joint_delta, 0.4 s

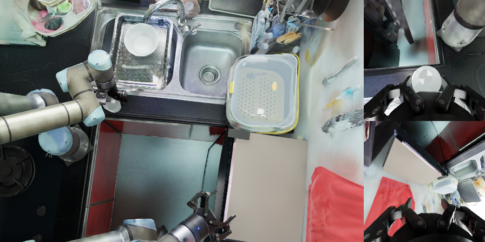R joints 64 -145 136 -136 -69 -15, 372 -233 597, 84 -1 -54, 0 100 -1, 87. L joints 82 -108 144 -118 -103 -51, 248 345 250, -19 -20 -96, -71 71 0, 87. Camera 305 -102 1660, 10 15 -98, 82 -57 0

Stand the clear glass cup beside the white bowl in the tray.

R500500500500500500501 L496500501501502495461
